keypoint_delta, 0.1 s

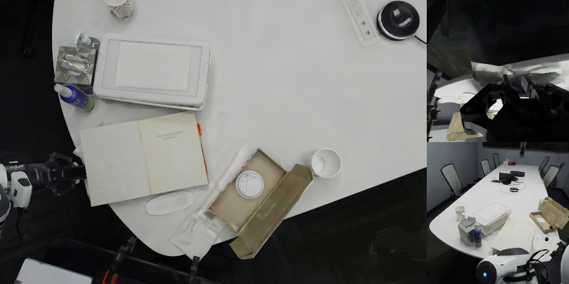R -420 981 18, 64 76 10, -17 1 99, 32. Camera 1011, 0 99 12, 100 0 0

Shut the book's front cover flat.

R512502507500500510499499501
